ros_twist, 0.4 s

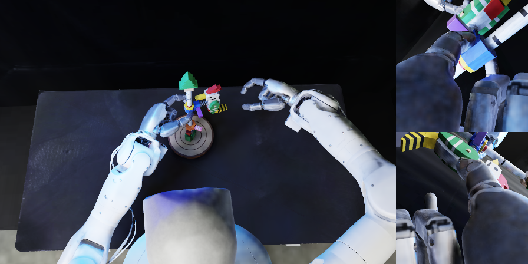R 553 -153 249, -10 86 -50, -97 1 23, 44, tips -50 -68 203, -48 -122 203, -26 -75 100, -5 -78 94, 13 -85 83. L 525 22 246, 33 -91 -27, 94 34 0, 25, tips -42 80 195, -43 114 197, -25 76 99, -4 79 94, 15 84 84. Camera 67 -8 1231, 36 0 -93, -1 -100 -1

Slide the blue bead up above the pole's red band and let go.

right_twist: {linear: {x: 0.000, y: 0.000, z: 0.000}, angular: {x: 0.00, y: 0.00, z: 0.00}}
right_gripper: {position: 0.045}
right_thumb: {thumb_x: 0.000, thumb_y: 0.000, thumb_z: 0.000}
right_index: {index_x: 0.000, index_y: 0.000, index_z: 0.000}
right_middle: {middle_x: 0.000, middle_y: 0.000, middle_z: 0.000}
right_ring: {ring_x: 0.000, ring_y: 0.000, ring_z: 0.000}
right_little: {little_x: 0.000, little_y: 0.000, little_z: 0.000}
left_twist: {linear: {x: 0.000, y: 0.000, z: 0.059}, angular: {x: -0.01, y: -0.01, z: -0.27}}
left_gripper: {position: 0.000}
left_thumb: {thumb_x: 0.000, thumb_y: 0.000, thumb_z: 0.000}
left_index: {index_x: 0.000, index_y: 0.000, index_z: 0.000}
left_middle: {middle_x: 0.000, middle_y: 0.000, middle_z: 0.000}
left_ring: {ring_x: 0.000, ring_y: 0.000, ring_z: 0.000}
left_little: {little_x: 0.000, little_y: 0.000, little_z: 0.000}
